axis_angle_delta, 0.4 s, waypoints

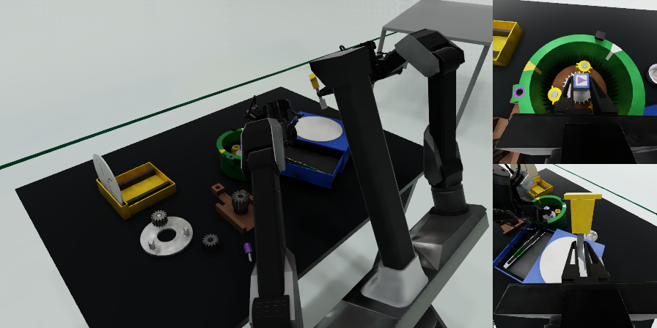R 418 -295 213, 64 65 -42, 71 -70 0, 10. L 488 -24 90, 83 13 -54, 14 -99 -3, 24. Camera -218 593 694, 61 -53 -59, -66 -75 0

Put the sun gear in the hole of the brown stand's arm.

right position: 0.0 0.0 0.0; gripper: 0.0
left position: -1.1 0.8 9.7; rotation: -0.06 -0.02 -1.00 23.4; gripper: 0.0
